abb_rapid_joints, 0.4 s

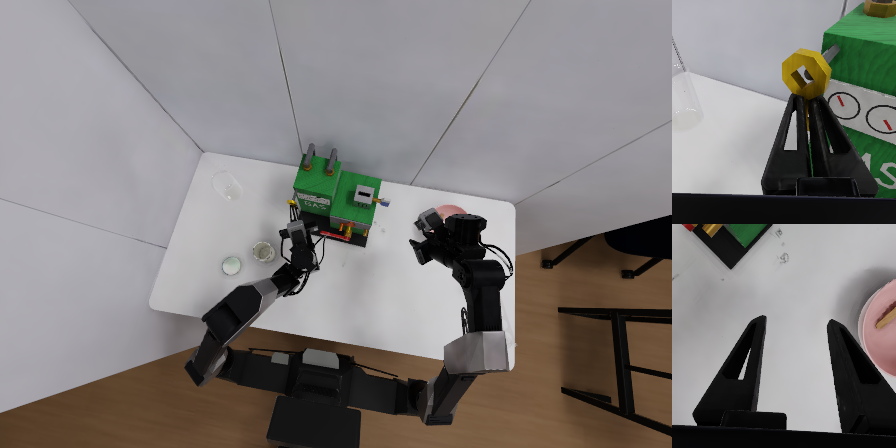R joints 11 123 -135 70 14 -24, 436 -213 221, 43 32 -84, 61 -79 0, 38. L joints -37 129 -65 -68 63 2, 480 150 190, 91 42 1, 42 -91 1, 7. Camera 235 -16 952, 27 4 -96, 16 -99 0
T_ROB_R: MoveAbsJ [10.7,123.0,-135.2,70.1,13.8,-23.7], vmax, fine, tool0;
T_ROB_R: g_MoveTo 38.2;
T_ROB_L: MoveAbsJ [-37.2,128.6,-64.9,-68.0,62.7,2.0], vmax, fine, tool0;
T_ROB_L: g_MoveTo 6.6;

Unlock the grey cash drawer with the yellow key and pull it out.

T_ROB_R: g_MoveTo 37.7;
T_ROB_L: MoveAbsJ [-40.2,124.7,-56.1,-72.6,64.6,2.2], vmax, fine, tool0;
T_ROB_L: g_MoveTo 0.0;
